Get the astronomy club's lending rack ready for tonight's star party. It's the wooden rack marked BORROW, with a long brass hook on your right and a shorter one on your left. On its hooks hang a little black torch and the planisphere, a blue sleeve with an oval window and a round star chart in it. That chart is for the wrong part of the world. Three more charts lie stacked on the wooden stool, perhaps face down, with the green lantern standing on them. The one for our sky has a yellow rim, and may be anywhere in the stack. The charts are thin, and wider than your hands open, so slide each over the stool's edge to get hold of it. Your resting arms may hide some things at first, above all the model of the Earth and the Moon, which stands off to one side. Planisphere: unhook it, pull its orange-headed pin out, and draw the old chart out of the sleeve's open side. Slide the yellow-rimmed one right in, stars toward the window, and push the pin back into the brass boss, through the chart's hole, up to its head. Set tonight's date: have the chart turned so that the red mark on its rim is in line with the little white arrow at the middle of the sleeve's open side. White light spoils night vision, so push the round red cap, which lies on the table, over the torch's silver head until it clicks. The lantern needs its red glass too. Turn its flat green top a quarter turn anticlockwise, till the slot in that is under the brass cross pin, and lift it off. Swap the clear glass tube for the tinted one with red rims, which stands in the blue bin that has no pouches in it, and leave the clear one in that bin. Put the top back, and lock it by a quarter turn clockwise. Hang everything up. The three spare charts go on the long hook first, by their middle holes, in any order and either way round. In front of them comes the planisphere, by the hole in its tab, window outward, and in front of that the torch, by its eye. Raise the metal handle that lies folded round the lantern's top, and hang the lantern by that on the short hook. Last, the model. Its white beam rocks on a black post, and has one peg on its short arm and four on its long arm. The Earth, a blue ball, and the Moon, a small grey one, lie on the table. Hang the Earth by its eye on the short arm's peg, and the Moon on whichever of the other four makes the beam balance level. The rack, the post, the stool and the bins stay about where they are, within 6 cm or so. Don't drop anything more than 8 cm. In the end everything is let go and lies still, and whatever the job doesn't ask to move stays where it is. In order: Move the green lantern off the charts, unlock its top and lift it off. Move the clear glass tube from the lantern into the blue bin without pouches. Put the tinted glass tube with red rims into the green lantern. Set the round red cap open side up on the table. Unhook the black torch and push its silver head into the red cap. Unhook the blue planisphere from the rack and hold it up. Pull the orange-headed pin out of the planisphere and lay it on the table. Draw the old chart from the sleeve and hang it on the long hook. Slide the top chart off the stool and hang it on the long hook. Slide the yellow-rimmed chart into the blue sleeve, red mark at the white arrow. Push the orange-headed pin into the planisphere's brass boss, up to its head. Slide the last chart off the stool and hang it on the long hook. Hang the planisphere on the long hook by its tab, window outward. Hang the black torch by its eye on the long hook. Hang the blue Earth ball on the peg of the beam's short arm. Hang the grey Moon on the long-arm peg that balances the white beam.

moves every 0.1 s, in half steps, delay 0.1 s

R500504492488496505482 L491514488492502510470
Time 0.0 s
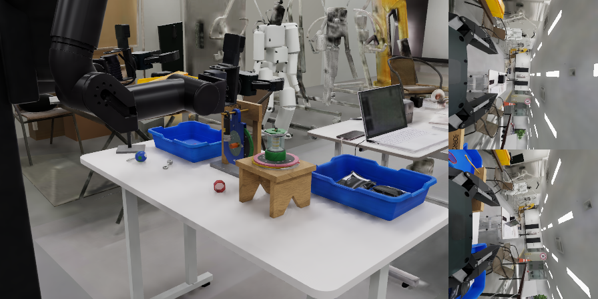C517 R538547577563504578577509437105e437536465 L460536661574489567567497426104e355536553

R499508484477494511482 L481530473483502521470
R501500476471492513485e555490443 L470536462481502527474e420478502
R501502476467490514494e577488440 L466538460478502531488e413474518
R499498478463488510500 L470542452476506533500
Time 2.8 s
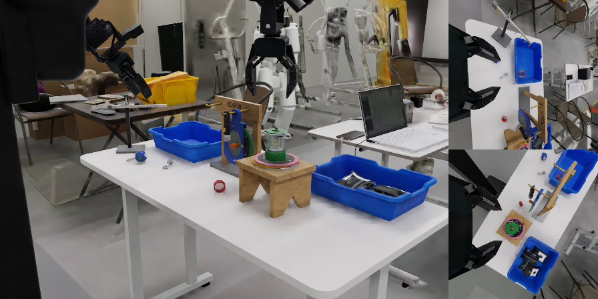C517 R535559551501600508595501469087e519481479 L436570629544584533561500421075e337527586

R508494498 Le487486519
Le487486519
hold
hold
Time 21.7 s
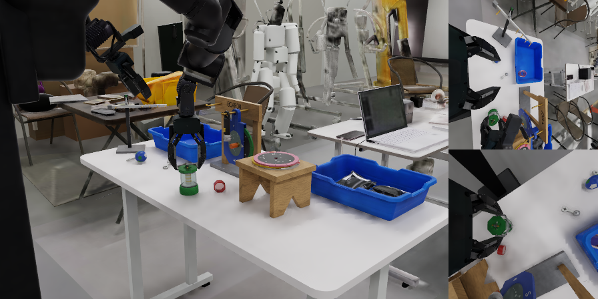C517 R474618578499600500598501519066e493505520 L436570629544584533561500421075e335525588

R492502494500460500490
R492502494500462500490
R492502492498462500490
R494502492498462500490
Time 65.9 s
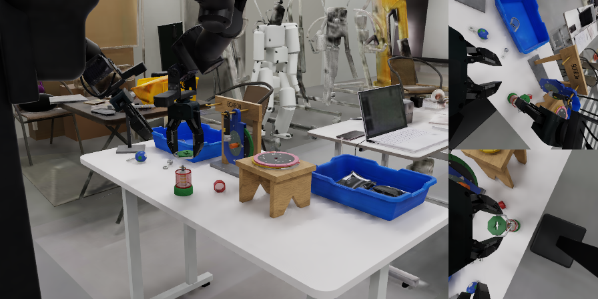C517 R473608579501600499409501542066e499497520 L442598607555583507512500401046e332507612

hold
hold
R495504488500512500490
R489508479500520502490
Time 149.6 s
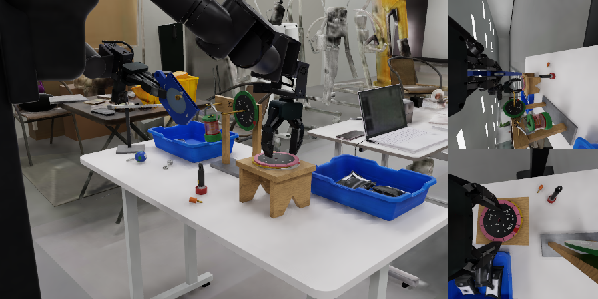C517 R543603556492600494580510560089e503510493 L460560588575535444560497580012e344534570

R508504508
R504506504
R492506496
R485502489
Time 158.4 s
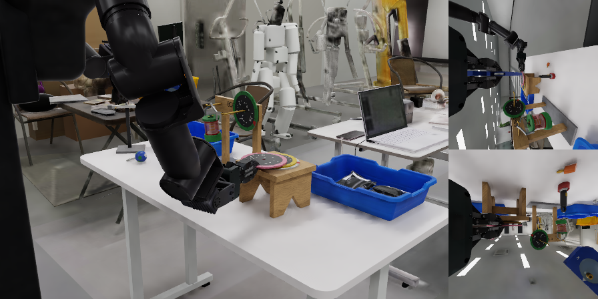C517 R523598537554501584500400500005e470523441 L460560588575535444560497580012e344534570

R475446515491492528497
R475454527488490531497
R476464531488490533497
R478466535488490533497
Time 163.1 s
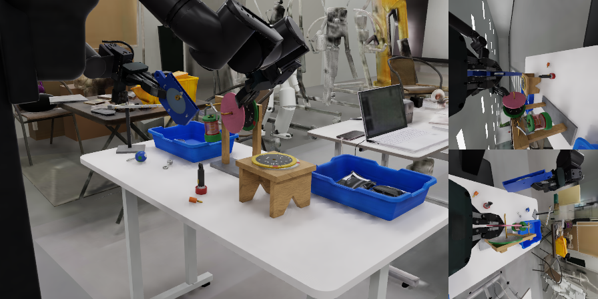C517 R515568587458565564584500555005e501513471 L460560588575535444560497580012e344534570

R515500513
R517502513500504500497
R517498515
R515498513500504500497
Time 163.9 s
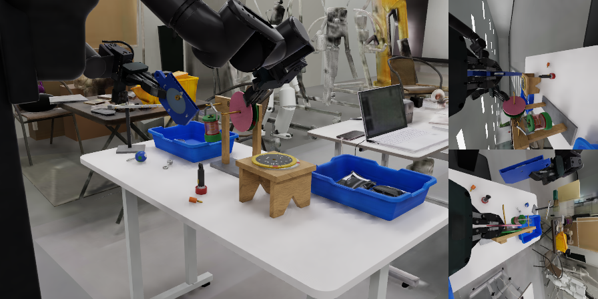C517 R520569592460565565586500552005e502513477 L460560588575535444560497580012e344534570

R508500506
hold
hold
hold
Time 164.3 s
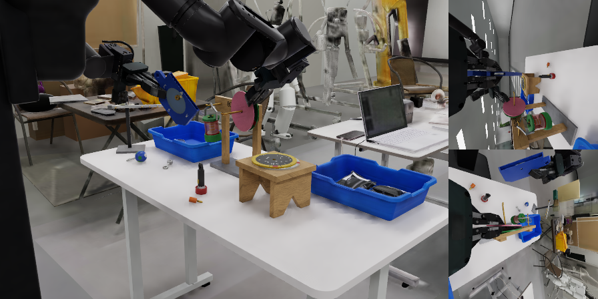C517 R521569593460565565586500552005e502513479 L460560588575535444560497580012e344534570

hold
R500500500500502500514
R500500500500502500509
R500500498500502500507
hold
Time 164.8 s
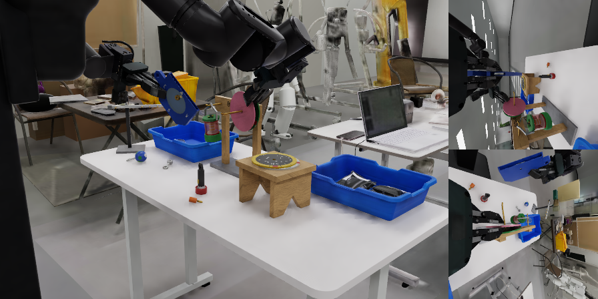C517 R521568594461564566586500551012e502513479 L460560588575535444560497580012e344534570

hold
hold
R511482481
R522464463
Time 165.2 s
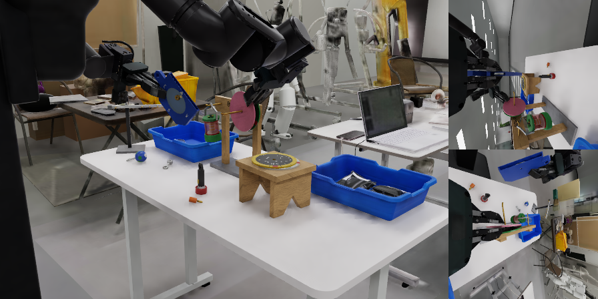C517 R521568593461564566586500551013e503512478 L460560588575535444560497580012e344534570

R532472452494498496500
R530490451486498493500
R531514449477496487540
R531530449471492483540
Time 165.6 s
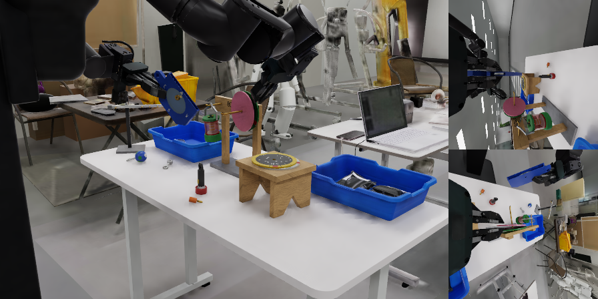C517 R527565584463570561586501551017e505509473 L460560588575535444560497580012e344534570

R531538447467492482540
R533540448465494482540
R519522471481496489537
R519522471481494489525
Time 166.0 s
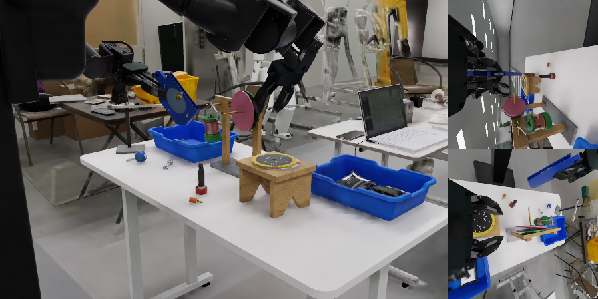C517 R533572573469585542584503555070e509505474 L460560588575535444560497580012e344534570

R528536453471494485511
R518524469479496489500
R515522473481496489500
R524532459473494485500
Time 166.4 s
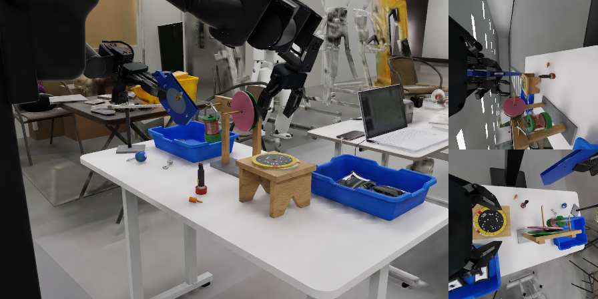C517 R538578566476593527582505557088e510502476 L460560588575535444560497580012e344534570

R515524471481496489500
R513518477482496491500
R517522471480496491500
R515522473480496491500
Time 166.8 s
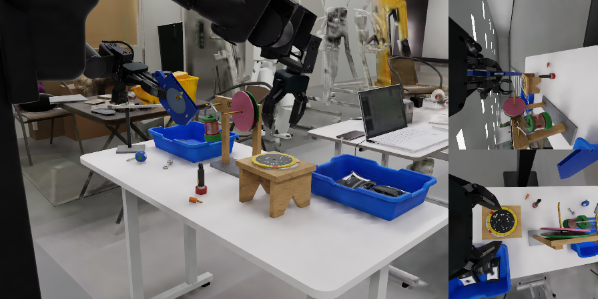C517 R542583559483598512581507558088e511501479 L460560588575535444560497580012e344534570

R511516481486496493500
R509512486488496493500
R509512486490498494500
R505510488492498496500
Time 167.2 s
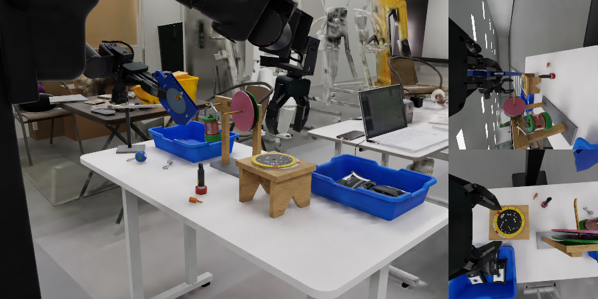C517 R544586555488599502580508559088e511501482 L460560588575535444560497580012e344534570

R505510488492498498500
R506508490492498498500
R506508492492498496500
R504508490492498496500
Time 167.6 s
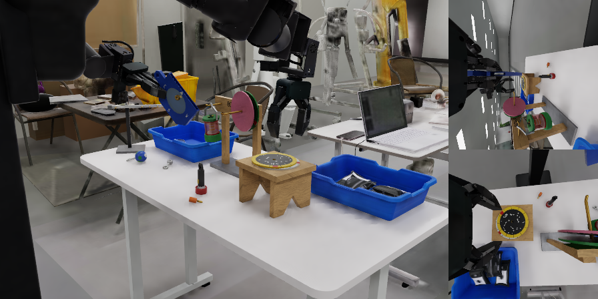C517 R546588552491600497580509559088e511501483 L460560588575535444560497580012e344534570

R500506494
hold
hold
hold
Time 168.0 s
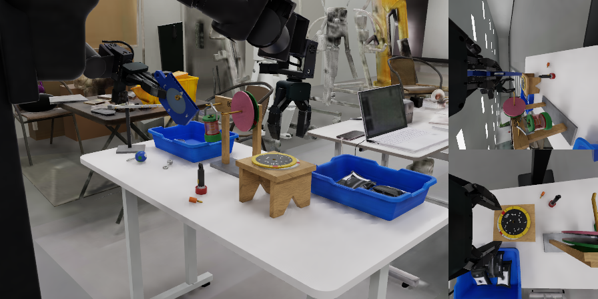C517 R546589551492600494580510560088e511501485 L460560588575535444560497580012e344534570

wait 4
R493524516
R486548533
R480554539
R480550533
R487546519
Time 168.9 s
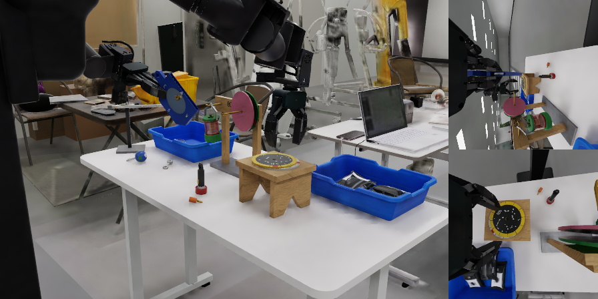C517 R544597557492600494580510559088e508504492 L460560588575535444560497580012e344534570

R490544507
R492534500
R492526498
R488514493
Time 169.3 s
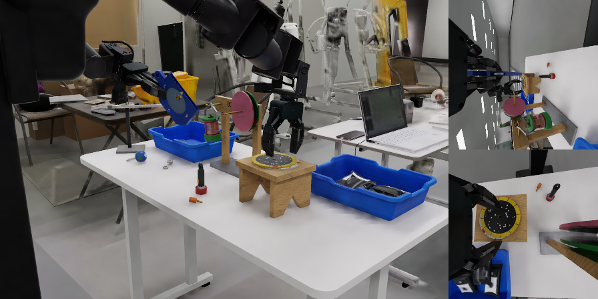C517 R543604559493600494580510559088e505506496 L460560588575535444560497580012e344534570

R483508489
R475504481
R471502477
R479502481
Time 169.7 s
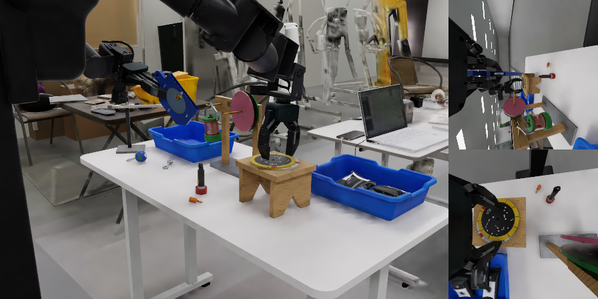C517 R539605557492600494580510560088e505507493 L460560588575535444560497580012e344534570

R483502485
R485500485
R485502485
R487502487
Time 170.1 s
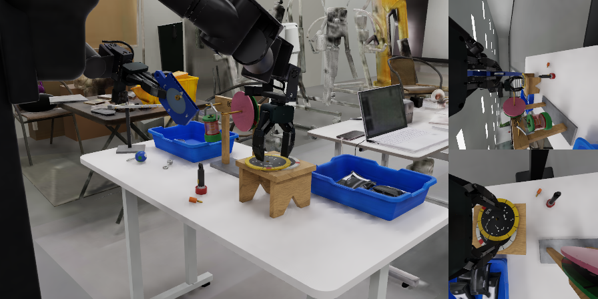C517 R536605554492600494580510560088e505508488 L460560588575535444560497580012e344534570

R487502489
R487500489
R489500489
R492500492
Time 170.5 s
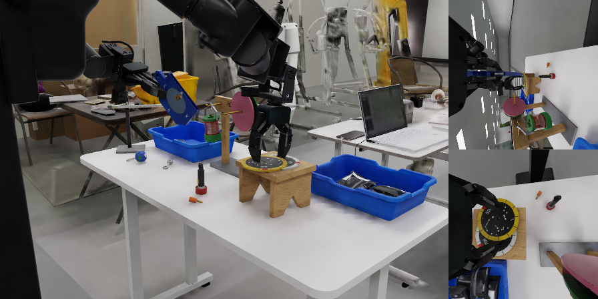C517 R533605552492600494580510560088e505509485 L460560588575535444560497580012e344534570

R496500496
R500500498
hold
hold
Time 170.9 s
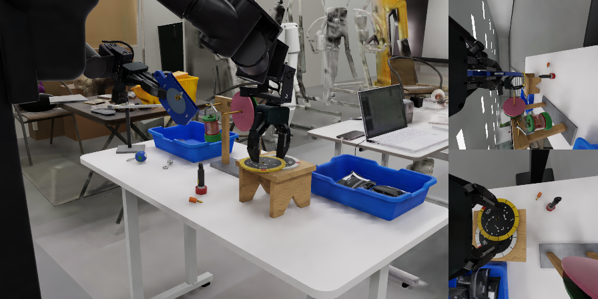C517 R533605551492600494580510560088e505509484 L460560588575535444560497580012e344534570

R506492502
R512484507
R510466506
R504450504
R490446494502498498500
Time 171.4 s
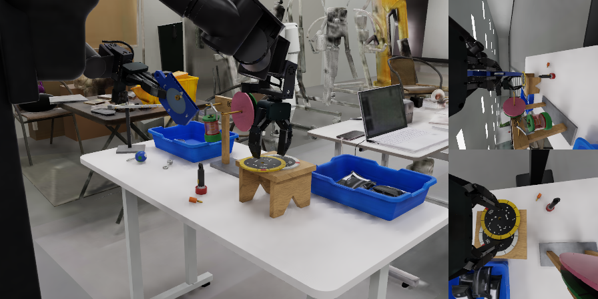C517 R533601551492599493580511559088e506508483 L460560588575535444560497580012e344534570

R483446483504498496500
R480468467515496487500
R482488457523494479500
R477506445523494477460
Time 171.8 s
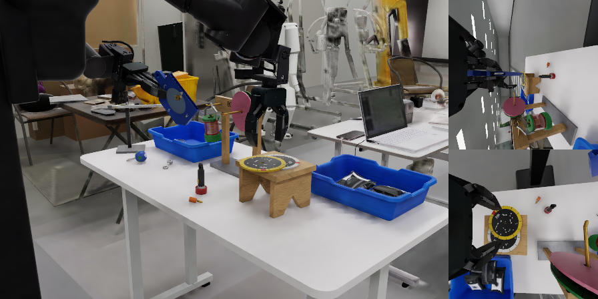C517 R531592549499600502579500562088e508505472 L460560588575535444560497580012e344534570

R479510445525494477460
R479514445525494477460
R479514441525494477465
R475516445525494477477
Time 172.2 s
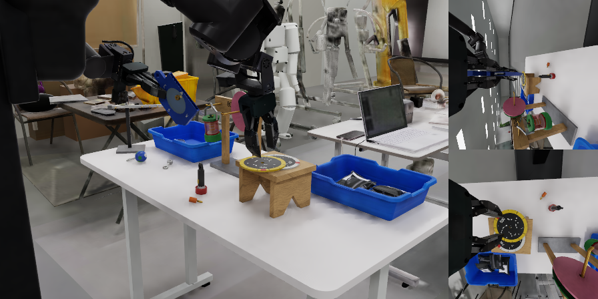C517 R529593540518596522574472562045e502503450 L460560588575535444560497580012e344534570

R477516445525494477487
R474518453525492477496
R476518455523492477500
R474520463523494479500
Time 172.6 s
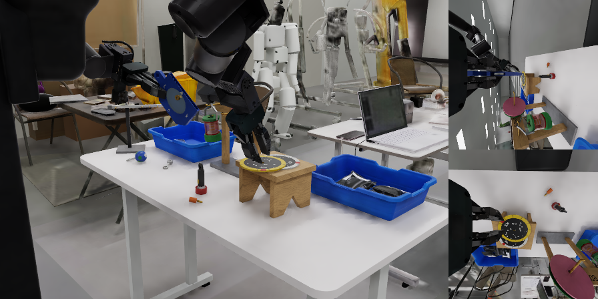C517 R527594533534584543562446556028e497496435 L460560588575535444560497580012e344534570

R478520467523494477500
R479520473523494477500
R477524477523494477500
R479524485525494477500
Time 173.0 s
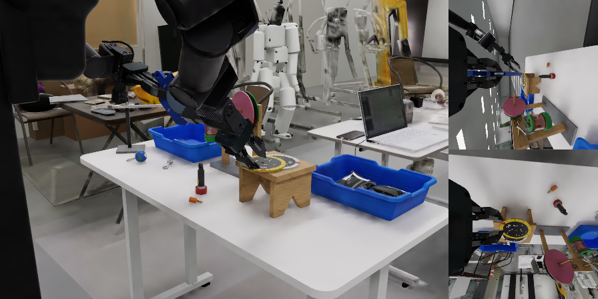C517 R525595530546566560547425546028e492495429 L460560588575535444560497580012e344534570

R478526491525494479500
R480524495525494477500
R482524501525494477500
R482524503527496477500
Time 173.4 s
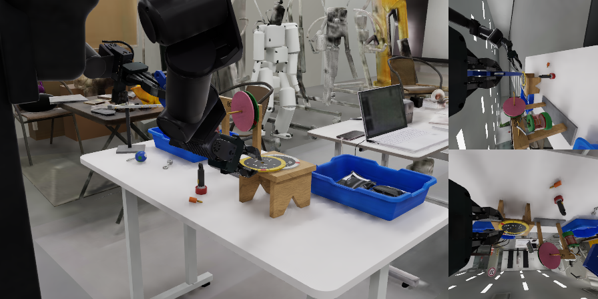C517 R523597529553543573530410531028e486502429 L460560588575535444560497580012e344534570

R484520503527496477500
R488518501515498489500
R492514504513498489500
R494506510521494481500
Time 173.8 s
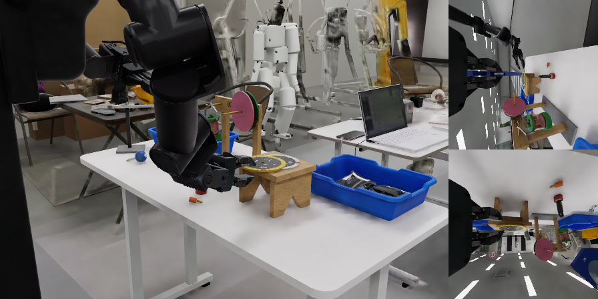C517 R520600530556523580516403517028e479511433 L460560588575535444560497580012e344534570

R490514507517496485500
R494514508517498485500
R491508512521496481500
R494512508513498489500
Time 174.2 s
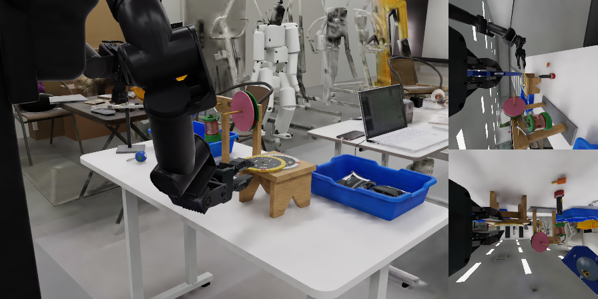C517 R519601531555504584503400503028e475519439 L460560588575535444560497580012e344534570

R498508506
hold
hold
hold
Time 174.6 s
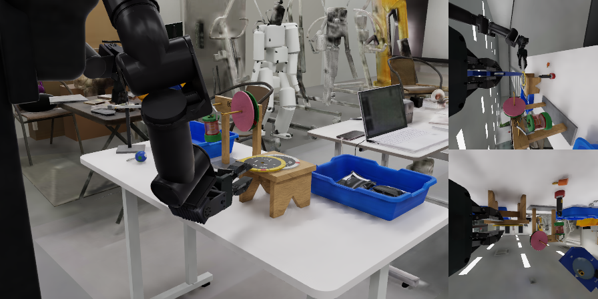C517 R519602531555500584500400500028e473523443 L460560588575535444560497580012e344534570

hold
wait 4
R507500510
R513500519
R517500521
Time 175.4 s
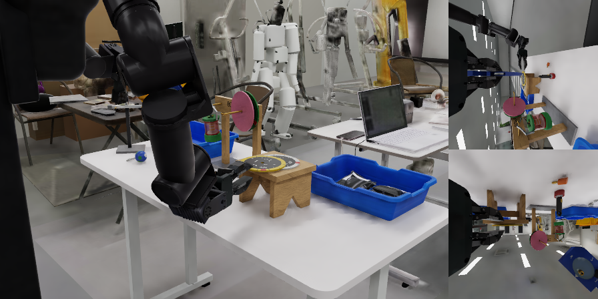C517 R519602533555500584500400500028e473523444 L460560588575535444560497580012e344534570

R511500515
R509500512
R507500512
R507500512498498500500
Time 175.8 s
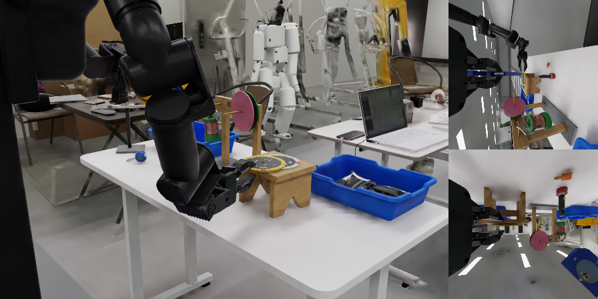C517 R521602536555500584500400500028e474524445 L460560588575535444560497580012e344534570

R505500510
R508500508
R508500508
R504502506500500500473
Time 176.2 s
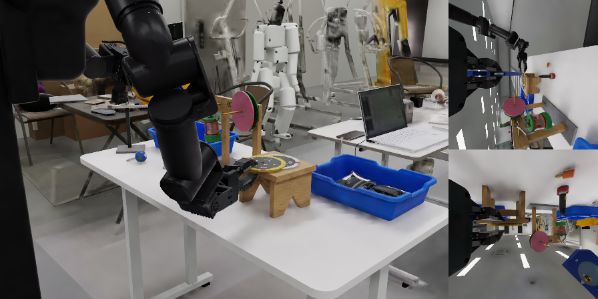C517 R523602538554500584500400500028e475524446 L460560588575535444560497580012e344534570

R500502504500500500473
R500500500500500500482
hold
hold
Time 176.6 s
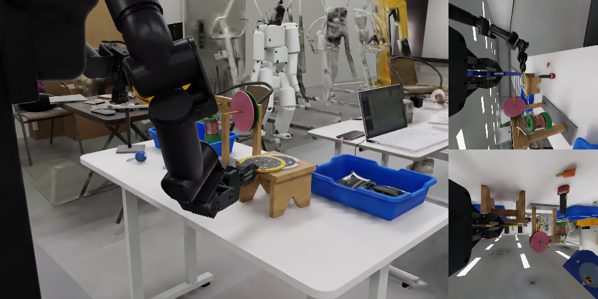C517 R523602538554500584500400500005e475524446 L460560588575535444560497580012e345534570

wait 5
R496472496 L491524514498506500490
R493444490 L485550527496512500490
R488440491499492490497 L486566541496514502490
R486452497499486482497 L490564542496514502490
R490466501499488484497 L494552534496512500490
